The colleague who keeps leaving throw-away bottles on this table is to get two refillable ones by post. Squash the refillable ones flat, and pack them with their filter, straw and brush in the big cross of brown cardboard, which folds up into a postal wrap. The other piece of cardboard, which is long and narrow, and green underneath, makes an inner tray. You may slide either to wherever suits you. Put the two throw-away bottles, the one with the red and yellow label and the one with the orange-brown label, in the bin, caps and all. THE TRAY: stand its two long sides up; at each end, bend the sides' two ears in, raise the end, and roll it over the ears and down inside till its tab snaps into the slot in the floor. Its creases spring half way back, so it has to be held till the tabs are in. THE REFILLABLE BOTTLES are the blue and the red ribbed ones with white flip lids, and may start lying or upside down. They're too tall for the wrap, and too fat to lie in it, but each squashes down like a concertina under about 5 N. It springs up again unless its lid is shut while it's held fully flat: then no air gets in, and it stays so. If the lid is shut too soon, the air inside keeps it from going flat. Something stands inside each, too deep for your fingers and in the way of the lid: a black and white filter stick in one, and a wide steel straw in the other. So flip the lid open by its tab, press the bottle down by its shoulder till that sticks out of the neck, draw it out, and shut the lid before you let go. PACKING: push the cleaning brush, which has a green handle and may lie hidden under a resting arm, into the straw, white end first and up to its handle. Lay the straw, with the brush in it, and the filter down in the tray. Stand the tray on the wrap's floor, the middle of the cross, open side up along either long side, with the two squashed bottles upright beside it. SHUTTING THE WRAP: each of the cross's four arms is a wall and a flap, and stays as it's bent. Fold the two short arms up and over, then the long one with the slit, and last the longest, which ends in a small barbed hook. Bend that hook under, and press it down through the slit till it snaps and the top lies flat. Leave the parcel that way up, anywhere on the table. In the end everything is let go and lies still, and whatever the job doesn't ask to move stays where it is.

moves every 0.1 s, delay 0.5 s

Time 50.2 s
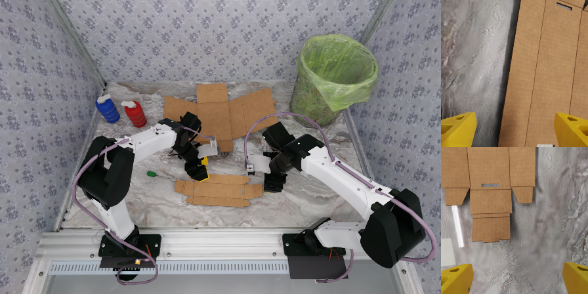C560 R536690333478597512507489599070 L484702344548585481510472404061

R504525484489500493500 L503499482489505499500
R505522485490500494500 L502498481489504499500
R507520486490501494500 L501498481489503499500
R508520486490501494500 L501498482489503500500
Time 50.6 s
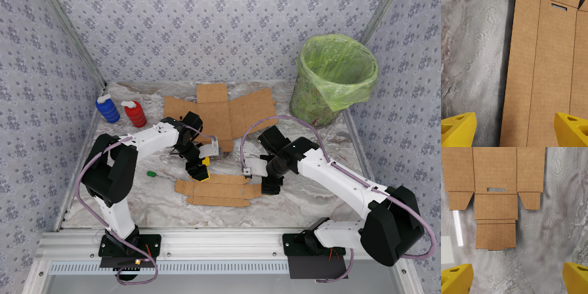C560 R534692332478597512505489599070 L485703344548585478506471404061

R508520486490501494500 L501498482490502500500
R508520486490501494500 L500499484491502500500
R507516487492501494500 L498499486493501500500
R505509491494500496500 L497499491494500501500
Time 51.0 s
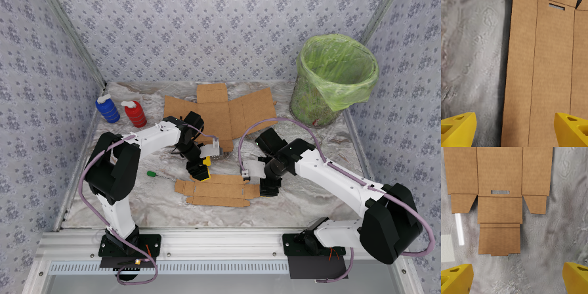C560 R533694331478597511504490599070 L486703344548584476504470405061

R503503494497500498500 L497500494497500501500
R503502496 L498501498
R503501496
R503501496
